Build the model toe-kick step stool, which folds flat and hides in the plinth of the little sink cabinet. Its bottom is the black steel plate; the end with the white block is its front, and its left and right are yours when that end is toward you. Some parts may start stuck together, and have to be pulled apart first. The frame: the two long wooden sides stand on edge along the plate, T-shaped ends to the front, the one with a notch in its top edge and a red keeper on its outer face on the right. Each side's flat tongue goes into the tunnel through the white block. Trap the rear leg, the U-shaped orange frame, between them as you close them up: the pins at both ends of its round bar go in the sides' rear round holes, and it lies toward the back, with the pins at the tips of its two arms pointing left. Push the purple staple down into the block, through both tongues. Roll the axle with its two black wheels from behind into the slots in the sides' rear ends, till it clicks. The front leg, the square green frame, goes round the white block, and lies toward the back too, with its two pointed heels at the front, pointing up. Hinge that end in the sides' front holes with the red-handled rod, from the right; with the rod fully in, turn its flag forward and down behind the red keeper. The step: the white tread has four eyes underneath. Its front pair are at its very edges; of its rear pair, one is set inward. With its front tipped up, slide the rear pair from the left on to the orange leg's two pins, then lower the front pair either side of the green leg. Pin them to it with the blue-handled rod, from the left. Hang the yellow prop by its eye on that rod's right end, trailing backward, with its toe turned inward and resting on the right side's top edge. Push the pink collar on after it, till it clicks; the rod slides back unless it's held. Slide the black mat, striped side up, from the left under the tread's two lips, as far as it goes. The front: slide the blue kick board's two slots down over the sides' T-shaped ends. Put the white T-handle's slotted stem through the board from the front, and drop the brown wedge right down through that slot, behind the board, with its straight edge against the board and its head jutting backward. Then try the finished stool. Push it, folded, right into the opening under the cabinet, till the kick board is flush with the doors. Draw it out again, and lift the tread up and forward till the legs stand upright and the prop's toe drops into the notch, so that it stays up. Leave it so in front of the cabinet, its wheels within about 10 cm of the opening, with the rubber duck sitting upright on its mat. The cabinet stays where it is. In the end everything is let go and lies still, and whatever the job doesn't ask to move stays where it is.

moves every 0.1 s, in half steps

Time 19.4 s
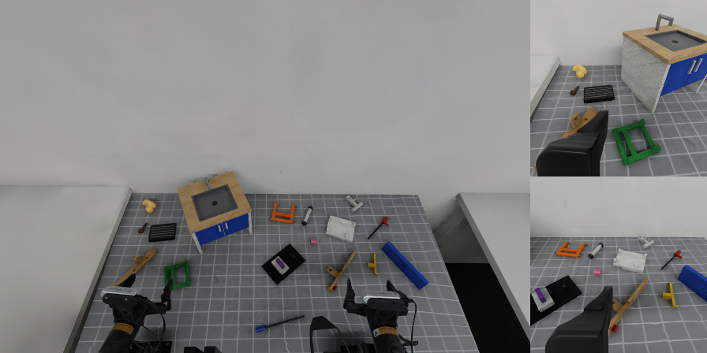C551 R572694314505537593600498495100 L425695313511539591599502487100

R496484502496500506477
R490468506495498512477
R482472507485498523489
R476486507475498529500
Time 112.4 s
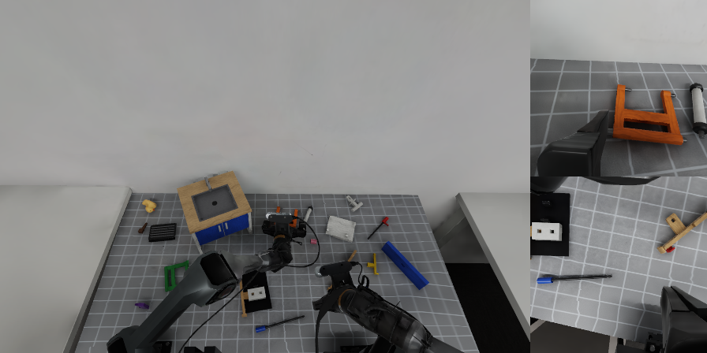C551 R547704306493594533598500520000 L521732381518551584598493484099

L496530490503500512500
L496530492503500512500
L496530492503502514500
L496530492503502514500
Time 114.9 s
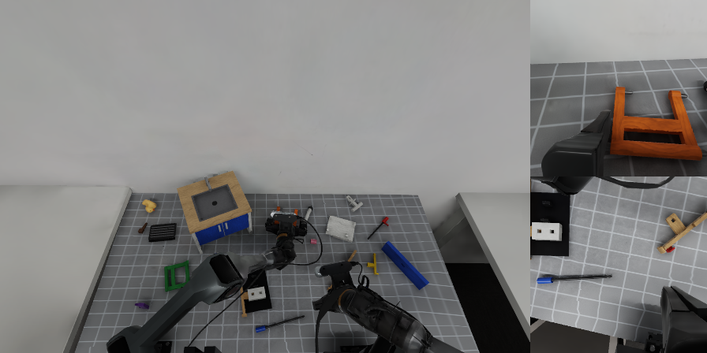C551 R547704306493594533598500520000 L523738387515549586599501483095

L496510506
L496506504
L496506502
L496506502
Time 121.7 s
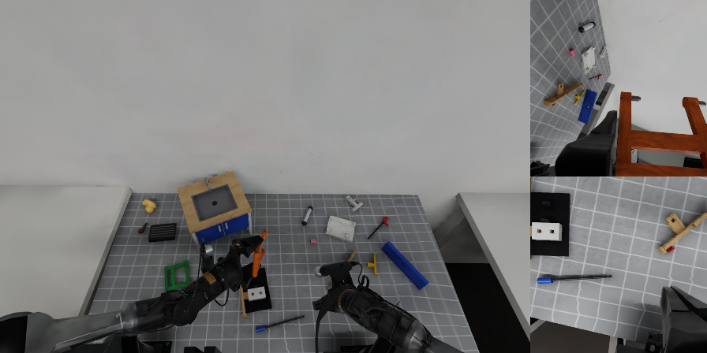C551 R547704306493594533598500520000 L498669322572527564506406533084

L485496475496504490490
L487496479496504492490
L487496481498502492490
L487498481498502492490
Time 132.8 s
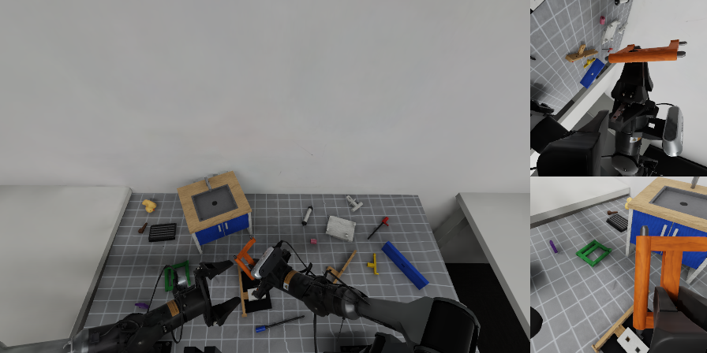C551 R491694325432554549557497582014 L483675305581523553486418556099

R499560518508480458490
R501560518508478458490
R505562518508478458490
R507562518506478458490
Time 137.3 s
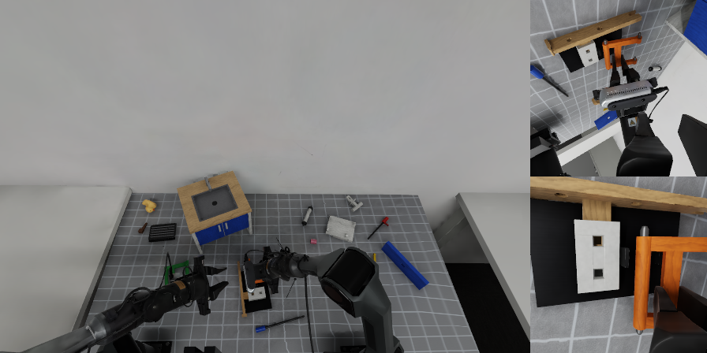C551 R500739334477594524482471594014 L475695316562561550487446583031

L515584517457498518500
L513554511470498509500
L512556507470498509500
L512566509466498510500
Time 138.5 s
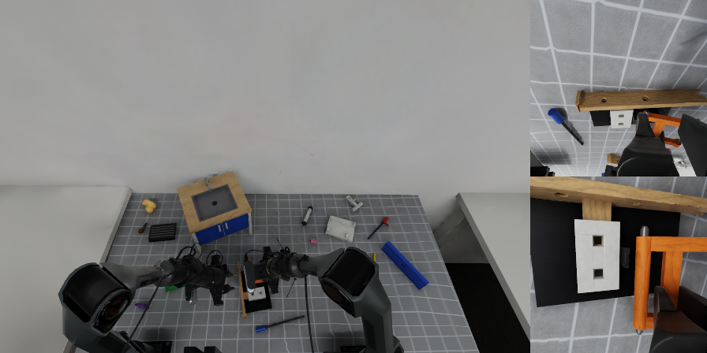C551 R500739334477594525482471594014 L475728322545588517486489598031

L512546497482496497500
L514540499484496495500
L514532499486496495500
L514524499488498495500
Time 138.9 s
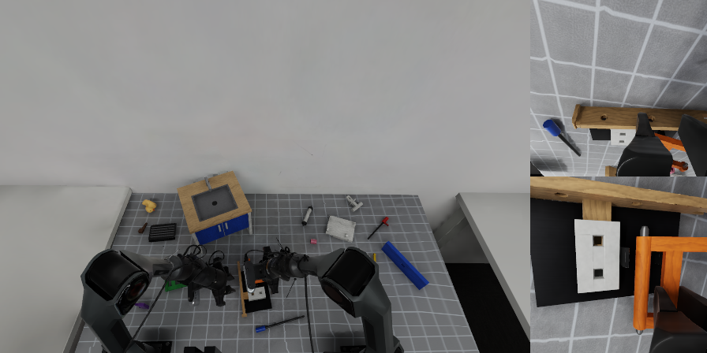C551 R500739334477594525482471594014 L475735322544589511484496599031

L516520499492498494500
L518516499494500494500
L520514499496500494500
L520514499496500494500
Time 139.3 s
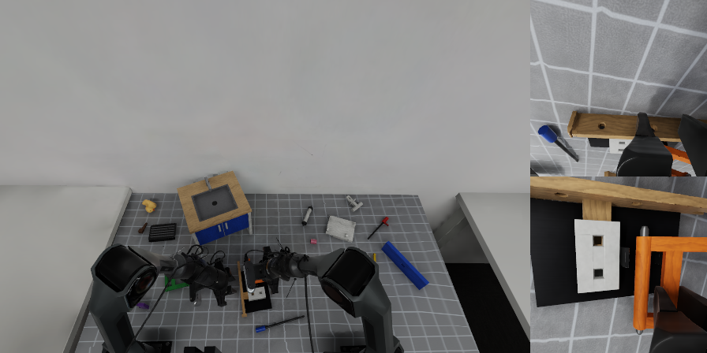C551 R500739334477594525482471594014 L476739322544589510483497599031

L520514499496498494500
L520510499498498494500
L518504499
L516500497
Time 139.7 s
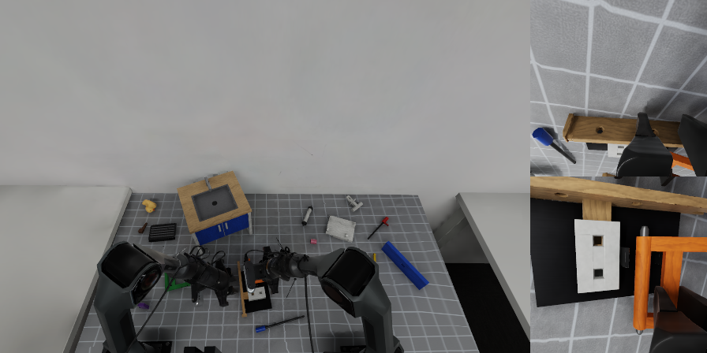C551 R500739334477594525482471594014 L477740323544589510482498598031

L514500497
L512500497
L512500495
L512500497
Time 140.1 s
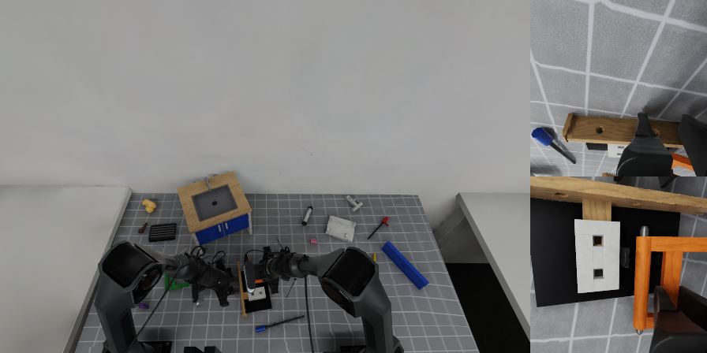C551 R500739334477594525482471594014 L477740323545589510482498598031

L510498498
L506498498
hold
hold
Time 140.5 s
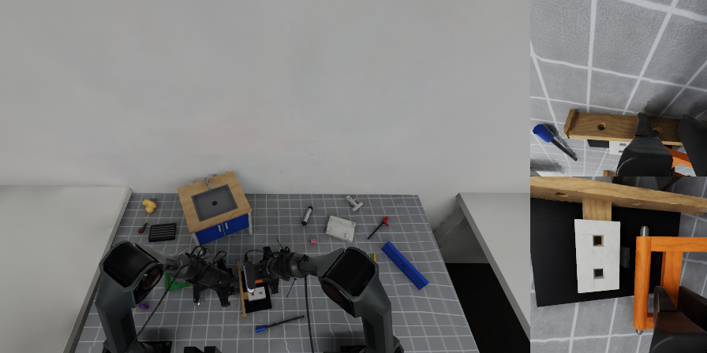C551 R500739334477594524482471594014 L478740322546588509482499598031

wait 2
R494502496 L502500500
R490502493502500502490 L506500500
R488504493 L504500502
R486504491
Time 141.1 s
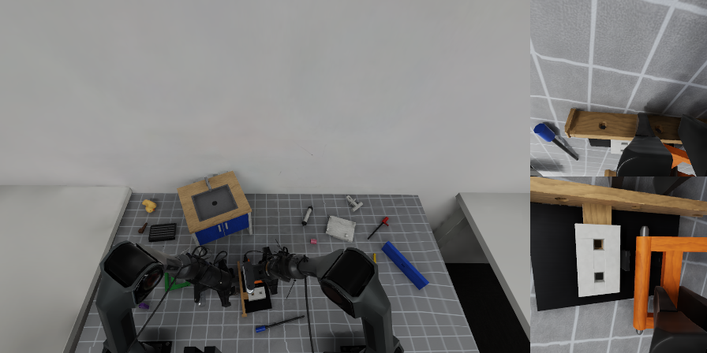C551 R499739334477594526483470594014 L479740322546588509483499599031

R485506489
R485506489
R488506493
R492504496
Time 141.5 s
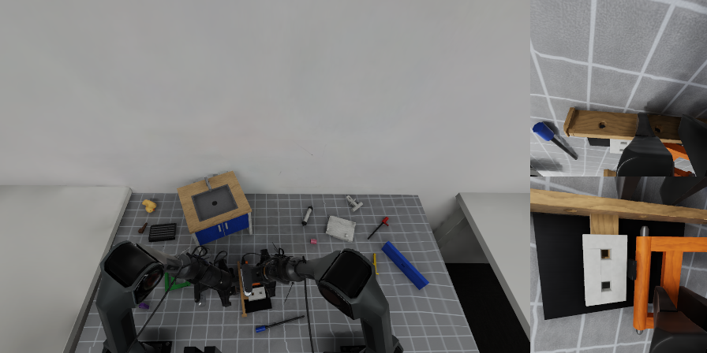C551 R498740332477594526483470594014 L479740322546588509482499598031

R494502498
R494500500
R494500500
R494500500
R494500500
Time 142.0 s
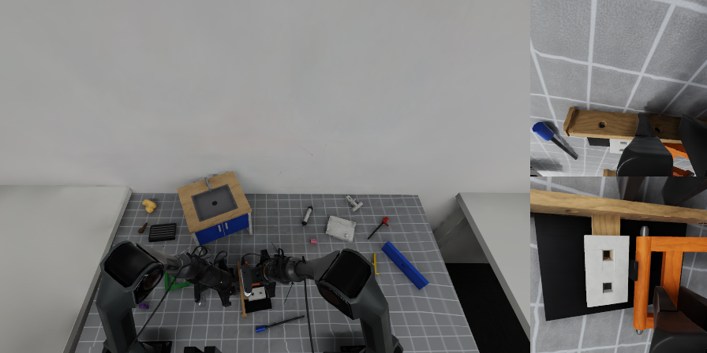C551 R498740332477594525483470594014 L479740322546588509482499598031

R494500500
R496500502
hold
hold
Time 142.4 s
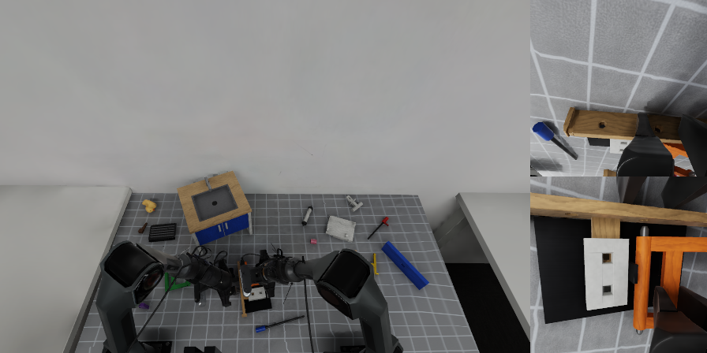C551 R497740332477594526482470594014 L479740322546588509482499598031

hold
R494498500
R490500499
R488500497
R488500497
R488502497
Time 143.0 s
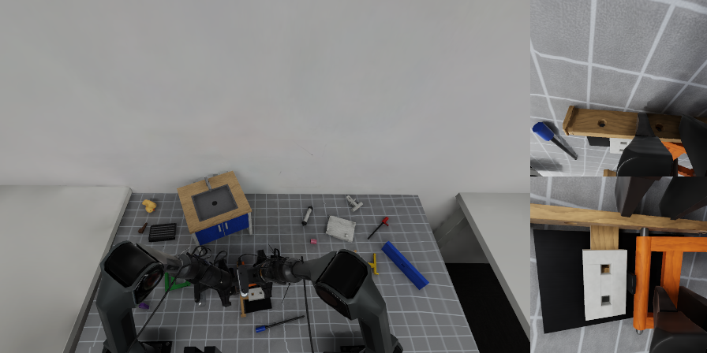C551 R495740332476594526482470594014 L479740322546588509482499598031

R488500497
R492500498
hold
hold
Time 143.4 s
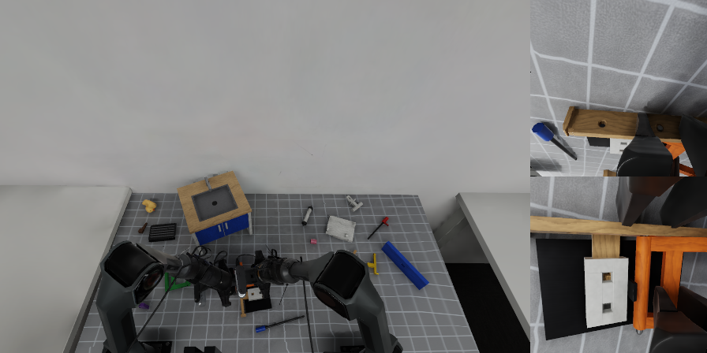C551 R493740331476594526482470594014 L479740323546588509482499598031

hold
hold
hold
hold
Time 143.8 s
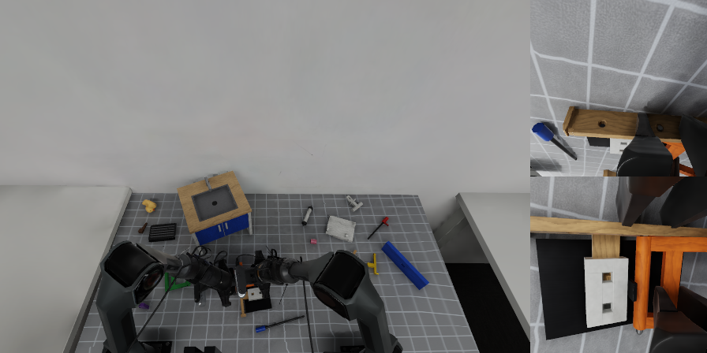C551 R493740331477594526482470594014 L479740323546588509482499598031

hold
R502500502 L504500500
R504500502 L506500500
R506500502 L508500500
R508500502 L510500501
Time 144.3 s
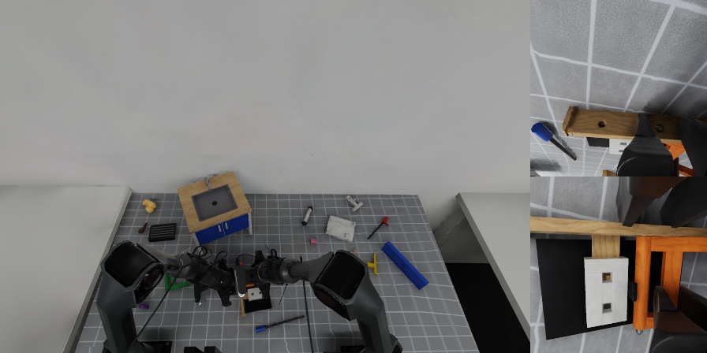C551 R493740331477594526482470594014 L479740323546588509481499598031

R508500502 L510500501
R506500500 L508498500
R506500500 L508498500
R506500498 L508496498
R506500500 L508496500
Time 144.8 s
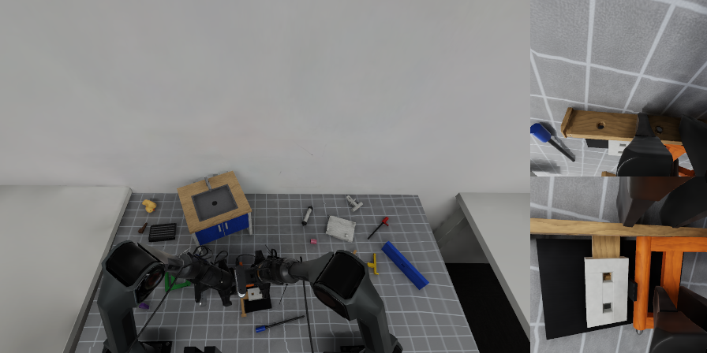C551 R494740331477594526482470594014 L479741323545589510481499598031

R504500500 L508498500
L508498500
L506498498
L504498498
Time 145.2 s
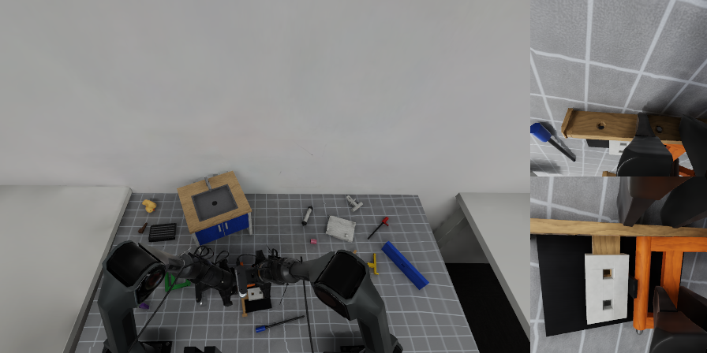C551 R494740331477594526482470594014 L480741323545589510482499598031

hold
hold
R500500498502500500514
R500500498502500500505
hold
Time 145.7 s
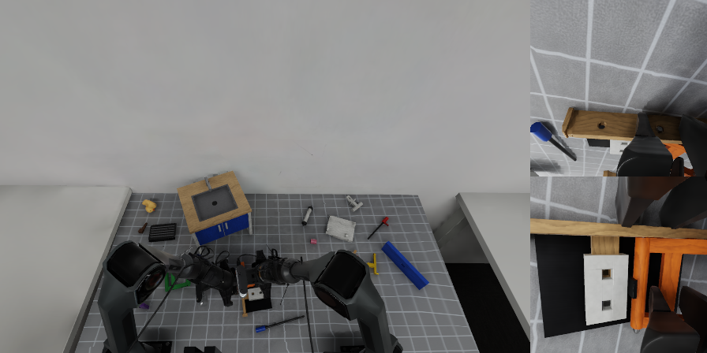C551 R494740332477594526482469594020 L480740323546588509482499598031

hold
hold
hold
hold
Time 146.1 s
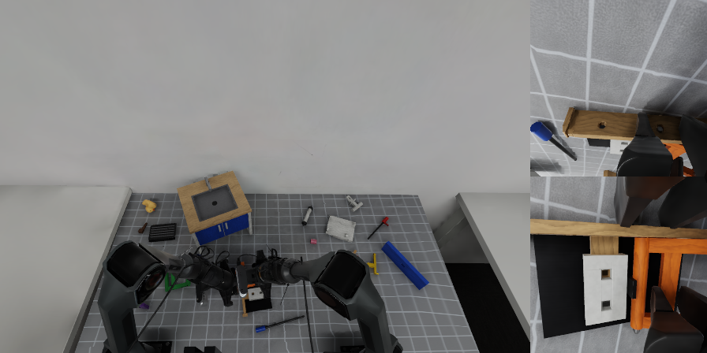C551 R495740332477594526483469594019 L480740323546588509482499598031

L484490497
L470480496
R504486496 L476452495500504500500
R508472492 L482432495500508500500
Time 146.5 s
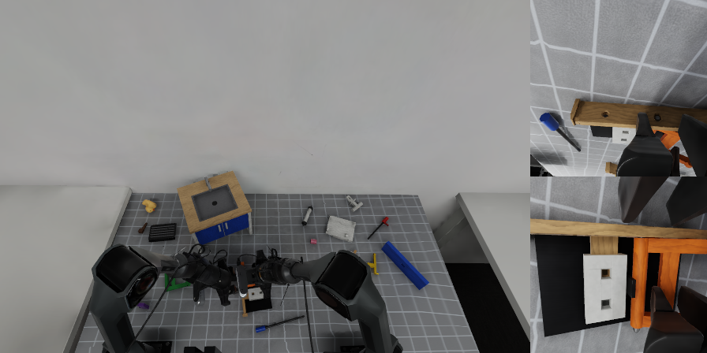C551 R494739332476593527483469593019 L479735322548587508484499599031

R506476492 L486448497500506502500
R512476491 L494458502504516504500
R518474491498500494500 L502460506508526508500
R546476500499492486500 L504466508512532509500
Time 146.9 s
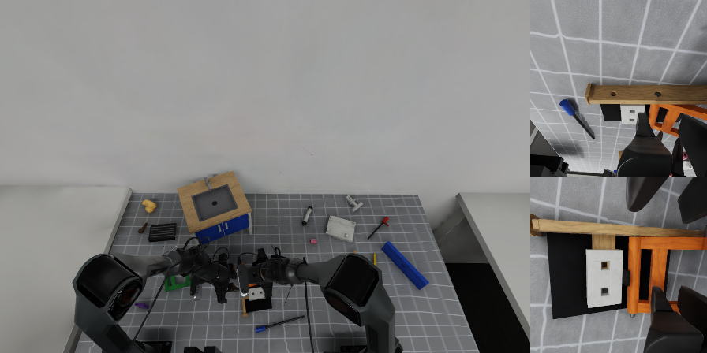C551 R496733331476593527481468593019 L480728321548588504496498600031

R571482508501486478500 L502478508513534511500
R571492510501486478500 L500490506510528507500
R579498514501486474500 L500494508510526507516
R585500516501484472500 L500498508512528509516
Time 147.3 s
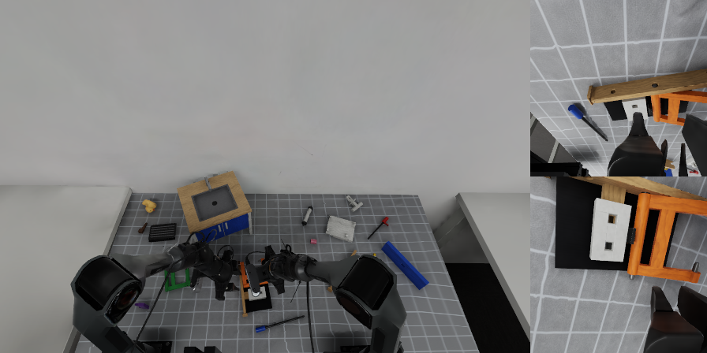C551 R506731332484595527470469590019 L481725321545589500512494599042

R579500516499484474500 L500500508512528509507
R585500514499482472500 L500506508510530509500
R591498511497478472500 L500508508511532511500
R582498508497482474500 L500510508511530511500
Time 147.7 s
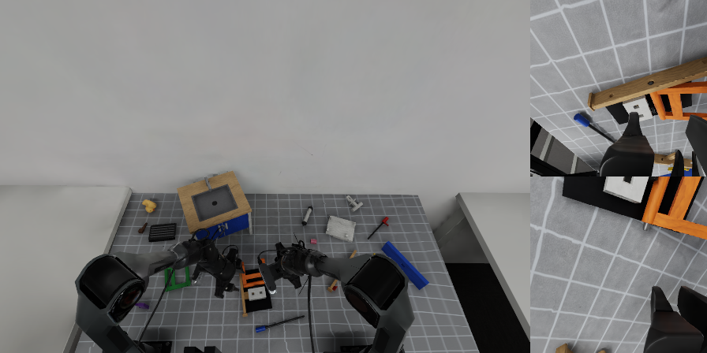C551 R519730335494596526456474586019 L482725322541591497529490595046

R586498504495480472511 L499510510511532511500
R590498502493480472511 L497512512511534511500
R584498500493480474505 L499510510510530509500
R586496494489480473500 L499510510510530509500
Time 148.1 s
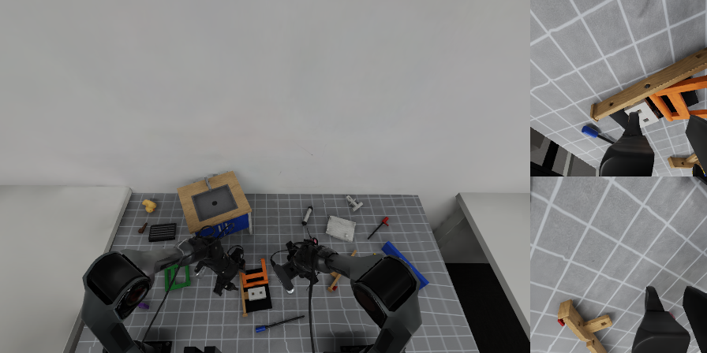C551 R531730336504597524444482581029 L482726323536593494545488588046

R590496490487478473500 L499512512511532511500
R582496490489480475500 L497512512510530509500
R585494486487480475500 L497512514511532511500
R589492482485478475500 L497512516513534511500
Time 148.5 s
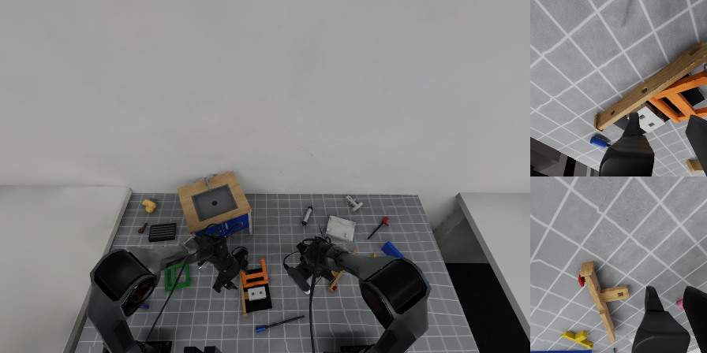C551 R543728335513597520434494575029 L483727324531595492560487579046

R579494482485480477500 L499510516510530509500
R579494476481480477500 L497510516511530511500
R575494474481482479500 L497510516511530511500
R573492474481482481500 L497510516510528509500
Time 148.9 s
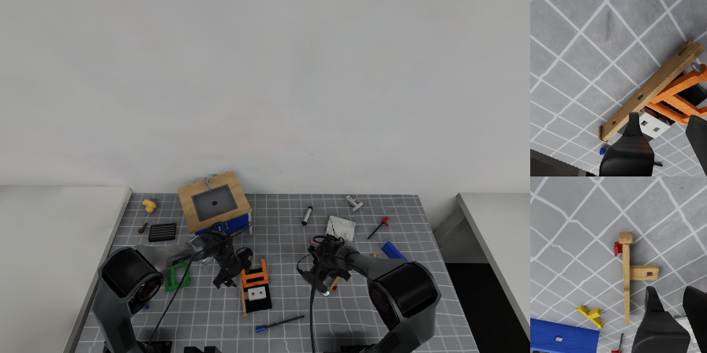C551 R555727332522597515426506567029 L483728325524597492572488568046

R555494479485486485500 L495510514508520508500
R533498484490492491500 L497510518510526509500
R519500489494498494500 L497512522511534513500
R514502491496500496500 L497512526513542515500
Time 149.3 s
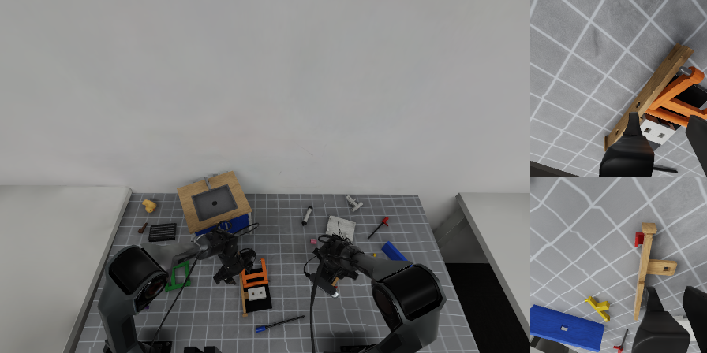C551 R559726331524596513423511563029 L483729327518598492582489555046

R512502491496500496500 L495512528515544517500
R512502493496500496500 L495510528515542517500
R510500494496502496500 L495510528513538515500
R508500494 L495508526511532513500
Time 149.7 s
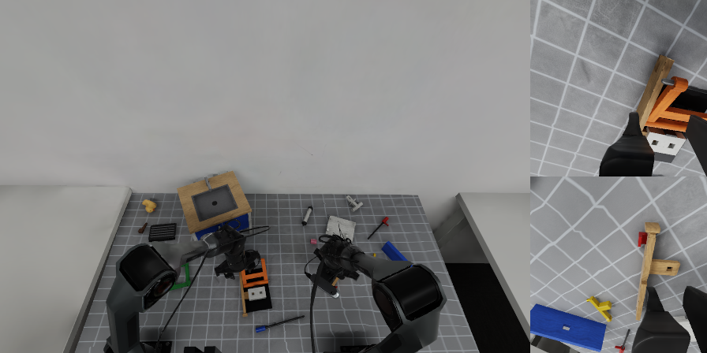C551 R560726330525596512424512563029 L482730330508599494593494535046

R506500496 L497508524511528511500
L497506524511528511500
L497506526511528511500
L499504522508522510500
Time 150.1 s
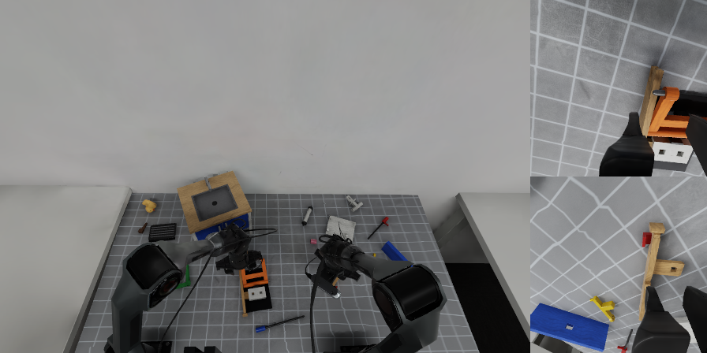C551 R560726330526596511424514563029 L482731333502600497598499522046

L499504516506514506500
L499504512504508504500
L499504510
L500504510
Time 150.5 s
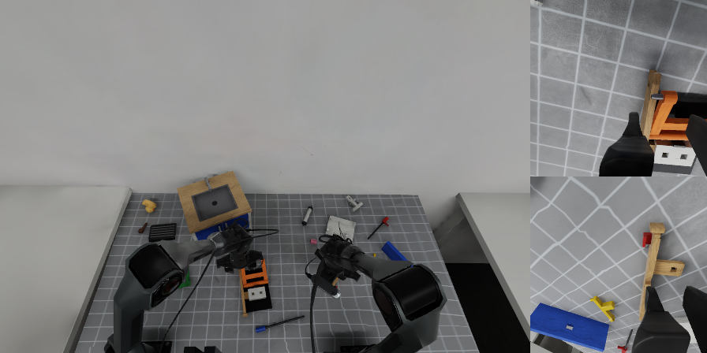C551 R560726330526596511424514563029 L482731333500600497598501518046

L500504510
L500502508
L502502506
L502500504
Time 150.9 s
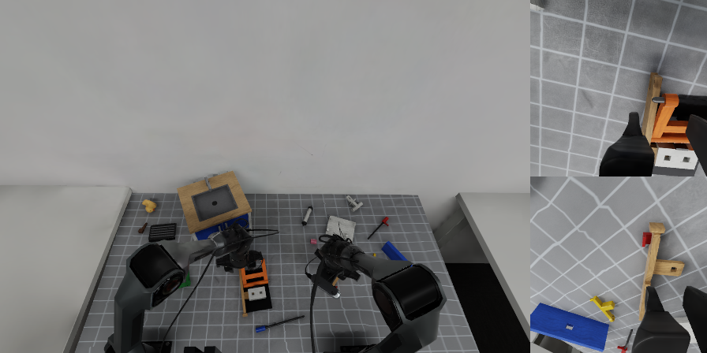C551 R560726330526596511424514563029 L481731334499600498599502517046

hold
hold
R504522492508498510500 L504514500502500498500
R507540484515498519500 L506526500
R505538484515498519500 L504526500502500496500
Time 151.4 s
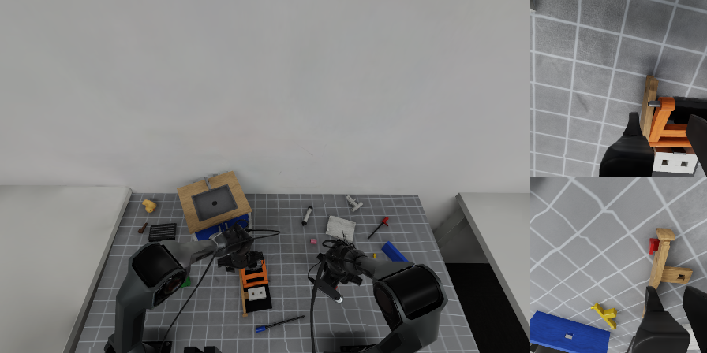C551 R562730327522597513423509563029 L483733335500600499599500516046

R500534496515498515500 L498528496
R498530506512500509500 L496528494
R500530506508500508500 L496526494
R500528502504500506500 L496526494
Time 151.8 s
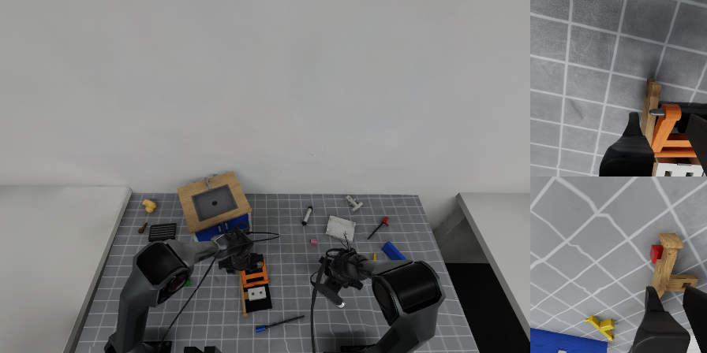C551 R563735328518597519422502563029 L483737335501600500599499516046

R500524500 L496526494
R500522500 L496524494
R498516498 L496518494
R498516498 L496510494
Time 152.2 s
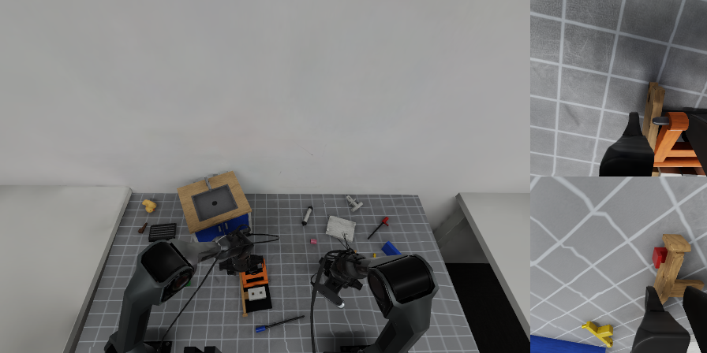C551 R563738329518597519422502562029 L483740335501600500599499516046

R500518498 L494506494
R500520498 L494504492
R500516496 L494504492
R498510494 L494504494
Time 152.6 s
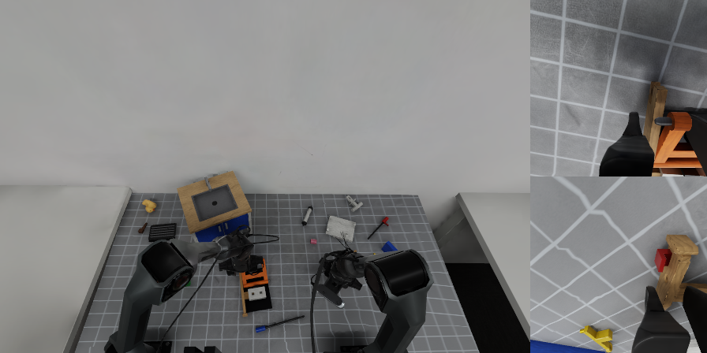C551 R564740330518596520422502562029 L483740334501600500599499516046

R496506494 L496502496
R496506492 L498502498500500500460
R496504492 L500500498500500500460
R496504494 L500500500500500500470
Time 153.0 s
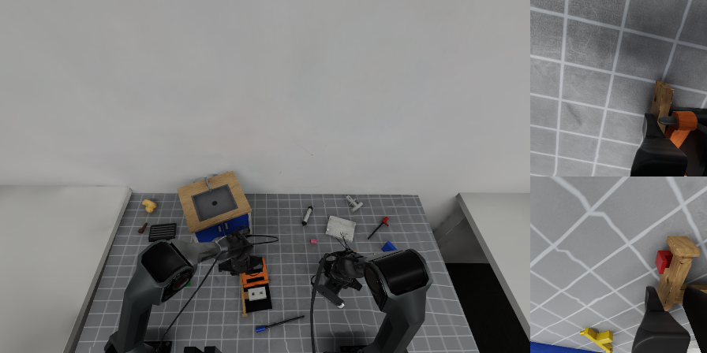C551 R564740329517597519422501563029 L482740334501600500599500516019

R498504494 L500500500500500500482
R498502496 L500500500500500500482
L500500500500500500482
hold
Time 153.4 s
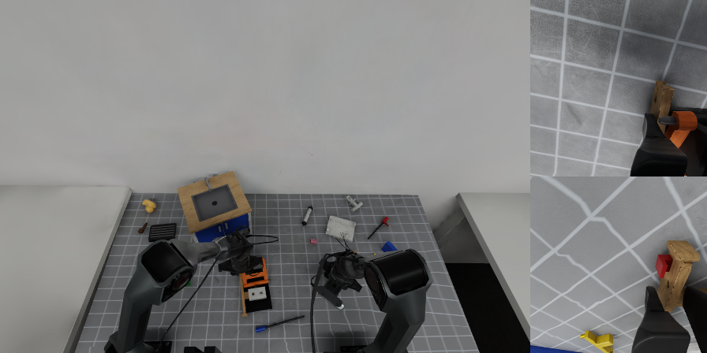C551 R563741329517597519422501563029 L482740334501600500599500516019

hold
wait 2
R500500500500500500471
R500500500500500500471
R500500500500500500486
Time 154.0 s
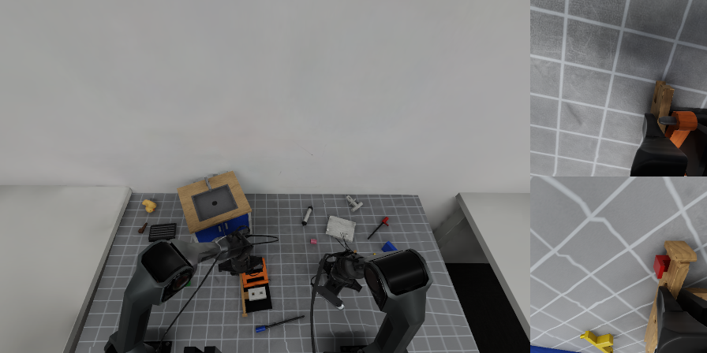C551 R563741329517597519422501563008 L482740334501600500599500516019

R500500500500500500493
R500500500500500500493
R500500500500500500493
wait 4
R498476500
R496450500500498500493
R468452504500482500493
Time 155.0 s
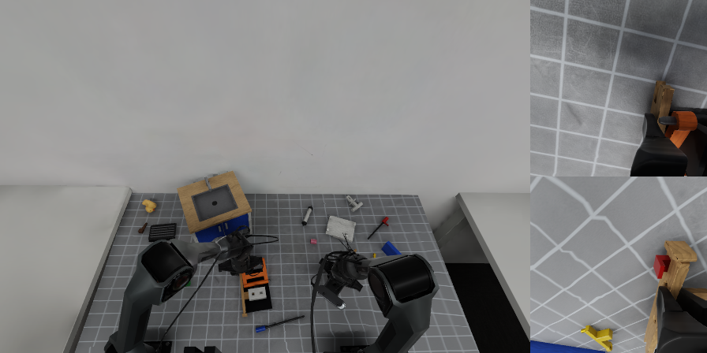C551 R563737328516597519421500562008 L482740334501600500599500516019

R440466505500468500493
R420484506502458500493
R412490504502456500493
R412494500502456500493
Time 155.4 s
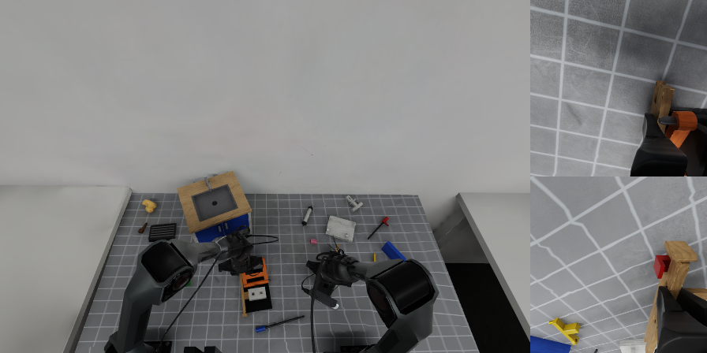C551 R551735328511597523410500543008 L482740334501600500599500516019

R412498494502454500493
R411502486500454498493
R409502483500454500493
R437500491502468500493
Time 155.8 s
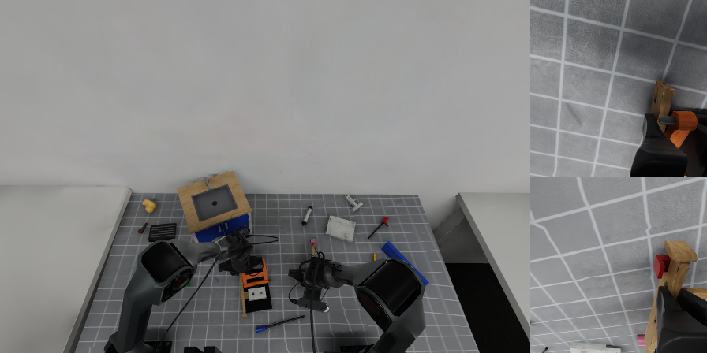C551 R538736325505597524402501520008 L482740334501600500599500516019

R437500485502470500493
R431500479502466500493
R441500485502470502493
R445498485502472502493
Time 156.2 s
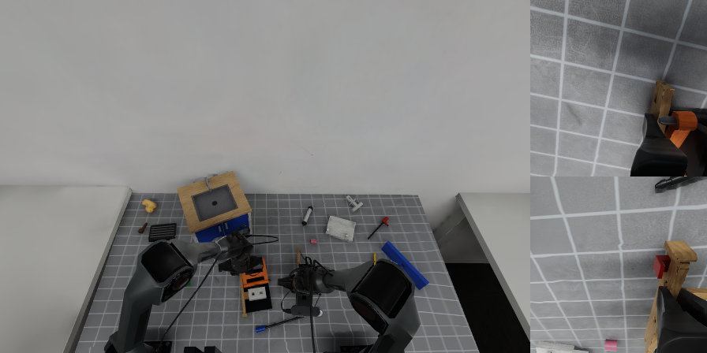C551 R529737322502597524400501504008 L482740334501600500599500516019

R447498485502472502493
R445498483502474502493
R451498486502476502493
R466498494502484502493
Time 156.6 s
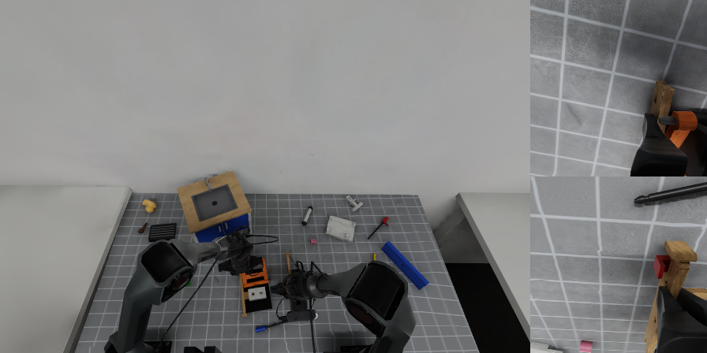C551 R523737318499597524400501492008 L482740334501600500599500516019

R472502497502488502493
R474506497502490502493
R474506497502490502493
R474506497502492504493
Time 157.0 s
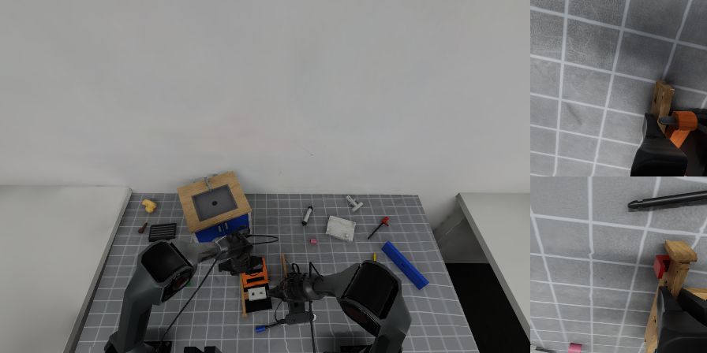C551 R521739317499597524401502487008 L482740334501600500599500516019

R474506499502494504493
R474506499502494504493
R476506499502494502493
R478502501502494502493
